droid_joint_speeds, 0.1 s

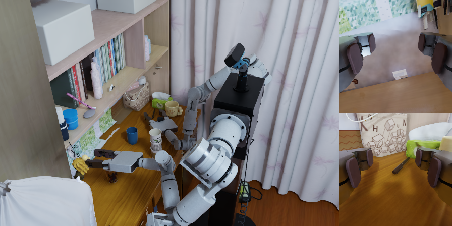R joints -44 98 116 47 31 -101 -17, 667 -454 50, 70 -70 -10, -71 -70 -4, 101. L joints 56 72 139 107 30 -69 -47, 697 252 202, 98 8 -15, -4 96 27, 101. Torso joints 290. Base. Camera -194 1272 1369, 32 -76 -56, -92 -39 0

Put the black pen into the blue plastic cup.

[-0.04, 0.00, 0.01, -0.12, 0.00, 0.07, -0.05, 0.30, 0.00, 0.00, 0.00, 0.00, 0.00, 0.00, 0.00, 0.01, 0.000, 0.000, 0.000, 0.00]
